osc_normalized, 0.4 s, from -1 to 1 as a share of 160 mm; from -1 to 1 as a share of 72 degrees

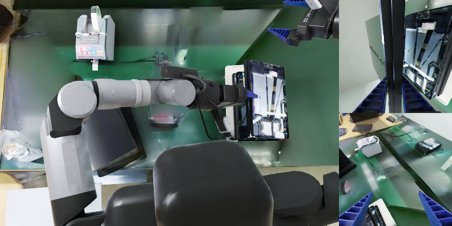R 479 -339 375, 53 63 -57, 77 -64 0, 92. L 281 -260 249, -13 -87 -47, 6 46 -88, 27. Camera 133 22 1122, 16 -2 -99, -15 -99 0

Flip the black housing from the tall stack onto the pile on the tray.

[0.000, 0.000, 0.000, 0.000, 0.000, 0.000, -0.79, -0.024, -0.061, -0.161, 0.000, 0.000, 0.000, 1.00]
